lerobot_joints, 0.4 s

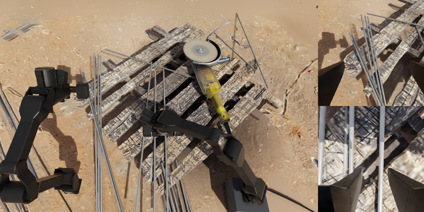R joints 62 131 114 -65 15 57, 260 2 59, 30 0 -96, 6 -100 2, 33. L joints -1 69 75 -43 0 0, 355 393 284, 79 -1 -62, -1 -100 1, 86. Camera -133 9 939, 53 2 -85, 4 -100 1
{"right_j1.pos": 62.2, "right_j2.pos": 130.7, "right_j3.pos": 113.7, "right_j4.pos": -64.9, "right_j5.pos": 15.0, "right_j6.pos": 57.3, "right_grip.pos": 39, "left_j1.pos": -0.7, "left_j2.pos": 69.4, "left_j3.pos": 74.9, "left_j4.pos": -43.5, "left_j5.pos": 0.3, "left_j6.pos": -0.4, "left_grip.pos": 100}

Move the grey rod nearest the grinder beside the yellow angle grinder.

{"right_j1.pos": 61.6, "right_j2.pos": 131.0, "right_j3.pos": 113.1, "right_j4.pos": -63.9, "right_j5.pos": 15.0, "right_j6.pos": 56.7, "right_grip.pos": 22, "left_j1.pos": -0.7, "left_j2.pos": 69.4, "left_j3.pos": 74.9, "left_j4.pos": -43.5, "left_j5.pos": 0.3, "left_j6.pos": -0.4, "left_grip.pos": 100}
